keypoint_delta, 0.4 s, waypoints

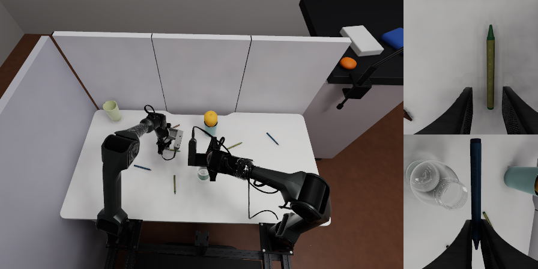R 42 799 373, -6 88 47, 3 -47 88, 7. L -162 964 518, 9 100 0, -18 1 -98, 26. Camera 1005, 1 86 52, 100 -1 0

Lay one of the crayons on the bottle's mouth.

R503511498499496506499502494 L485523501498499500496501491
